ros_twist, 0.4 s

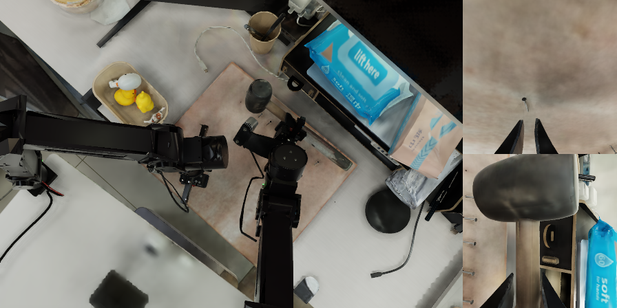R 443 -63 102, 74 42 -52, 57 1 82, 20. L 254 10 48, 12 -18 -98, 91 41 4, 12. Camera 180 -122 1022, 14 11 -98, 64 -77 0

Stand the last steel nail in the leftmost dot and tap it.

right_twist: {linear: {x: 0.003, y: 0.015, z: -0.017}, angular: {x: 0.01, y: 0.00, z: 0.03}}
right_gripper: {position: 0.000}
left_twist: {linear: {x: -0.002, y: -0.001, z: -0.008}, angular: {x: -0.05, y: 0.04, z: 0.06}}
left_gripper: {position: 0.013}
